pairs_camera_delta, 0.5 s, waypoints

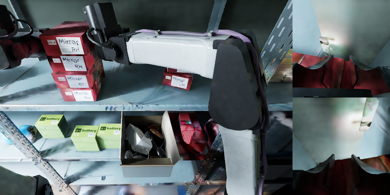R -141 -213 535, -2 -47 88, -1 88 47, 39. L -325 -208 530, -2 -48 88, 1 -88 -48, 38. Camera 338, 1 -78 -63

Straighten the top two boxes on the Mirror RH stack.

R: position x=-2 y=+3 z=+7 rotation rx=-0.5 ry=+0.5 rz=-0.3 | L: position x=+1 y=+1 z=+1 rotation rx=-0.3 ry=+0.3 rz=+0.1 grip=+1
